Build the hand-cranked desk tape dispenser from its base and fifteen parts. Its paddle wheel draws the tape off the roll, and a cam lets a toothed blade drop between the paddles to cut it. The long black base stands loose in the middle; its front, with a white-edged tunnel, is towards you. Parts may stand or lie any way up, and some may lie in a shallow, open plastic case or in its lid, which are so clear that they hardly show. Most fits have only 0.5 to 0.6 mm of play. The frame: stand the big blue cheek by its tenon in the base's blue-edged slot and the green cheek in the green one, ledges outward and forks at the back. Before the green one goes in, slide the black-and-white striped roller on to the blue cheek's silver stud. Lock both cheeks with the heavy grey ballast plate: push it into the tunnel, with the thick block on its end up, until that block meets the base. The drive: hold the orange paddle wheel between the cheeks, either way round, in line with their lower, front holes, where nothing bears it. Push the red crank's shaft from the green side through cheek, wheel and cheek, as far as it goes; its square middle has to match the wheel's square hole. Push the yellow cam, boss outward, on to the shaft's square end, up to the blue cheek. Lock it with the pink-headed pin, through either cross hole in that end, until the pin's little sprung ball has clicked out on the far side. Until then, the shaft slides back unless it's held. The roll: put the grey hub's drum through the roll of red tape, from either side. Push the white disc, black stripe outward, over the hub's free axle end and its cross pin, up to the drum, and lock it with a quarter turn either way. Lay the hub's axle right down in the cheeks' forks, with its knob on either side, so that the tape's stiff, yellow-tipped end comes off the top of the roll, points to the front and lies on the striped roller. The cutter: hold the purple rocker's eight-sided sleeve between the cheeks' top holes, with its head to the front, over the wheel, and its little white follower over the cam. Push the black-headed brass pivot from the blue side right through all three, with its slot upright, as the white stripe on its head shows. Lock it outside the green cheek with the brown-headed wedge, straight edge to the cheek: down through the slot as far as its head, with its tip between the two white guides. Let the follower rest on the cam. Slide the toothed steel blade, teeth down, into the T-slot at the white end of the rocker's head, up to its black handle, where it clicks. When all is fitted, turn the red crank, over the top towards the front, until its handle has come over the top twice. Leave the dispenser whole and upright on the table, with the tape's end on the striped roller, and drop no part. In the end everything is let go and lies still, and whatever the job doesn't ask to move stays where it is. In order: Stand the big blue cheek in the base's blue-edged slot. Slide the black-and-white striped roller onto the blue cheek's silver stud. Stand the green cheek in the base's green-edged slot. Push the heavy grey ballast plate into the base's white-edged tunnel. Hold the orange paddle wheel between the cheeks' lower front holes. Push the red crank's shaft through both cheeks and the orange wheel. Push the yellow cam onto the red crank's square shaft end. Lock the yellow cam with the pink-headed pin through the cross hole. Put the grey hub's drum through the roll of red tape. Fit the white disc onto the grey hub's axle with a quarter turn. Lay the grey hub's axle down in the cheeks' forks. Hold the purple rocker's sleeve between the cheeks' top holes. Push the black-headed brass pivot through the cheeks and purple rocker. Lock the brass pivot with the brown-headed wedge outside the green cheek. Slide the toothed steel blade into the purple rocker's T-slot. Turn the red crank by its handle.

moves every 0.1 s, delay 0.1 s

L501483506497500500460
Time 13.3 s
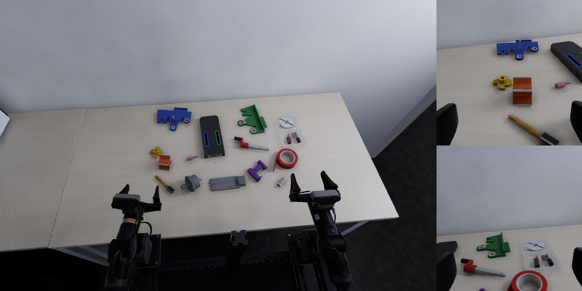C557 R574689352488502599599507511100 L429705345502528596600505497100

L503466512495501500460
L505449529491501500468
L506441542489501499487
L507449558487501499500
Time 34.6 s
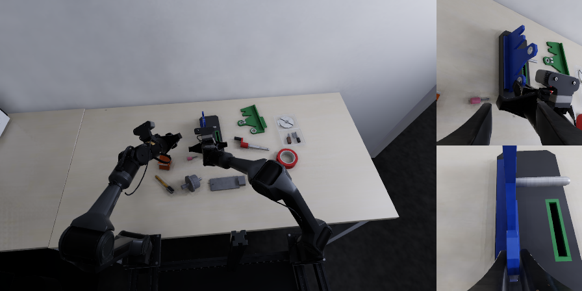C557 R484734412489570570599500516008 L454690385531564570583446512039

hold
hold
R500501499500500500514
R499500499500500500507
hold
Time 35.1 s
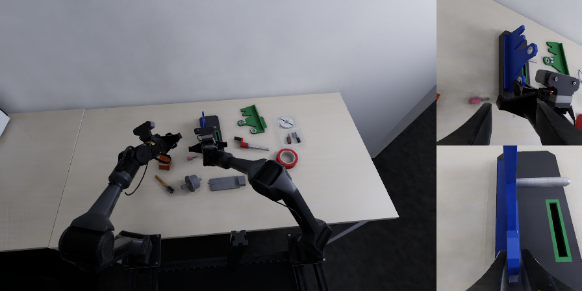C557 R483734412489570571599500516013 L454690385531564570583446512039

hold
hold
hold
R502494493500500500526
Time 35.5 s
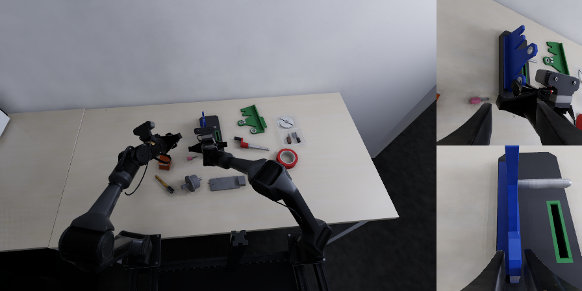C557 R483734412488570571599500516015 L454690385531564570583446512039

R503487487500500500526
R507477476499501500515
R509467469
R532470470495508501500
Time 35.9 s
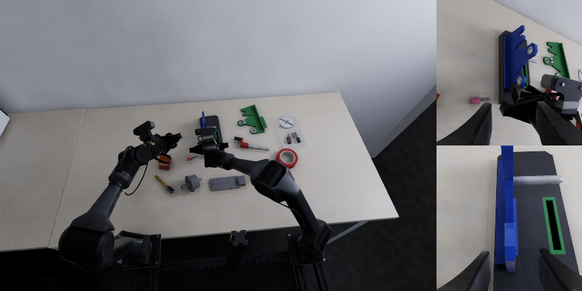C557 R485729407487570570599500517040 L454690385531564570583446512039

R557477474491515501500
R578490479486521501500
R590498484484524500500
R592504482483526501500
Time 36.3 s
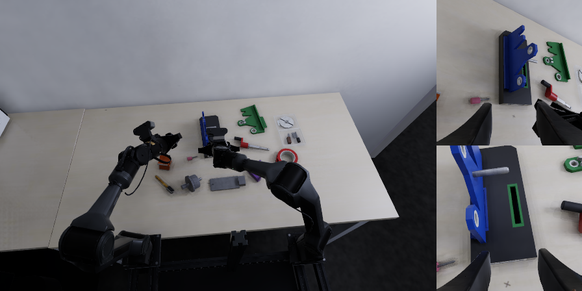C557 R504722399498577564600504499040 L454690385531564570583446512039

R590507478482526502500
R586510470481526503500
R583511464481526504500
R578514455481527506500
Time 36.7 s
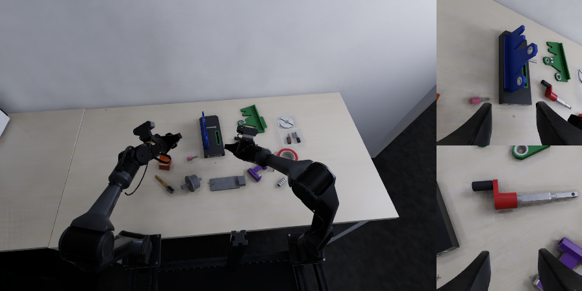C557 R532724392511588546595504470040 L454690385531564570583446512039

R574516450481527507500
R566521444481527508500
R560526441481527508500
R545531450485522507500
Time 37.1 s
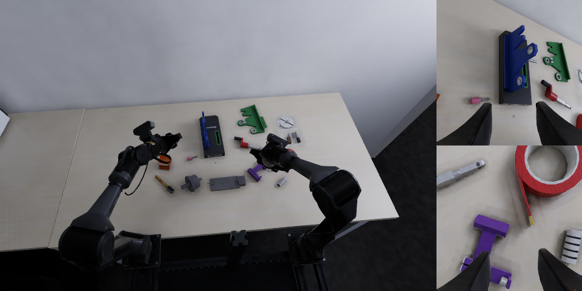C557 R555729376515596524581502442040 L454690385531564570583446512039

R533534460488518506500
R519532477493510504500
R509530492498505503500
R503520498499502502500
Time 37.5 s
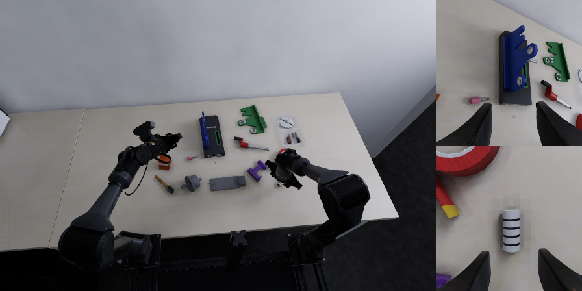C557 R564738366514598512572498431040 L454690385531564570583446512039

R501512499
R502506499
R502504498
R502504498
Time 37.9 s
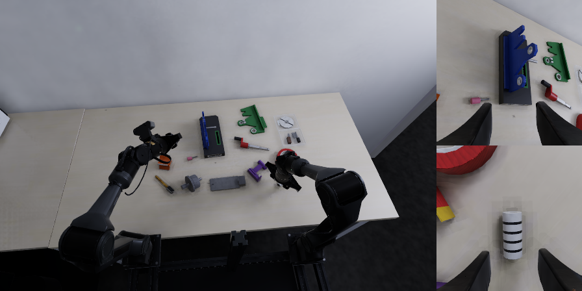C557 R564741366513598513572499431040 L454690385531564570583446512039

R502504497
R502503497
R501502498
hold
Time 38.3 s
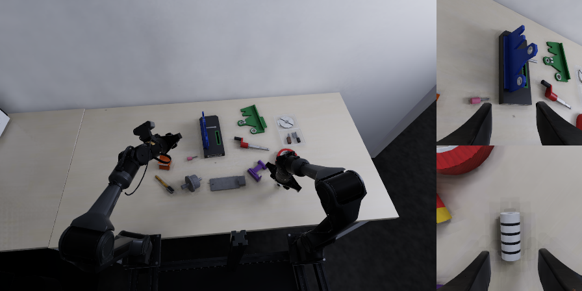C557 R564742366513598512572499430040 L454690385531564570583446512039

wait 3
R499503501
R499505502500499502500
R499508503
R500509503
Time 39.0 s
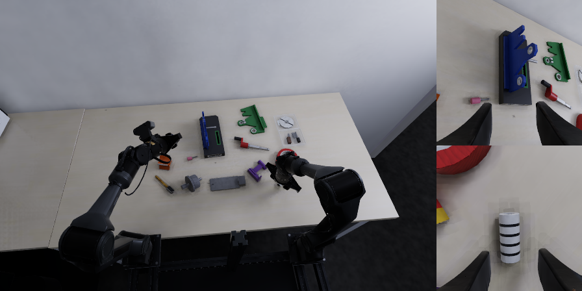C557 R564743366512599511571499430040 L454690385531564570583446512039

R500509502
R501509502
R501509502
R501507502
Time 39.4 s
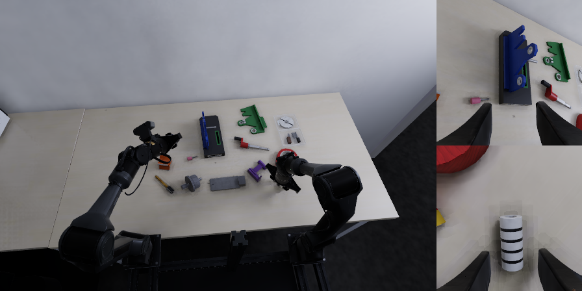C557 R564747367511599511571500430040 L454690385531564570583446512039

R501506502
R502506502
R502504502
R502502502
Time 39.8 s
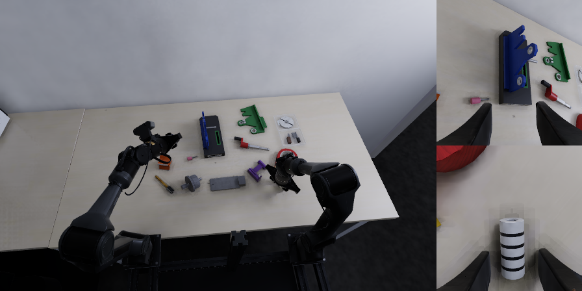C557 R564749367511599511572500431040 L454690385531564570583446512039

hold
hold
hold
R500500501501500499460
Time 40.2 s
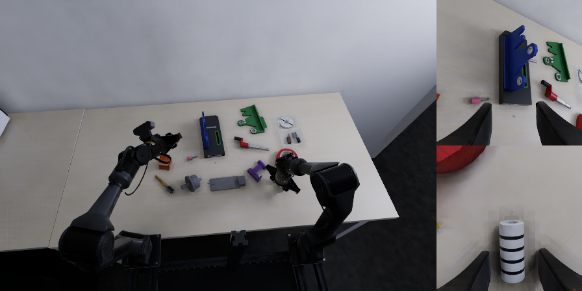C557 R565749367511599511572500431040 L454690385531564570583446512039

R500500501501500499460
R500500500500500499474
R499500499500500500482
R499500499500500500482
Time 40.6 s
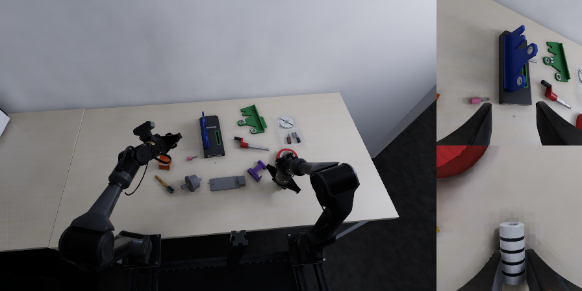C557 R565749367512599512571500430018 L454690385531564570583446512039

R499500499500500500482
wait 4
R501490499
R502481499
R491471502500496499490
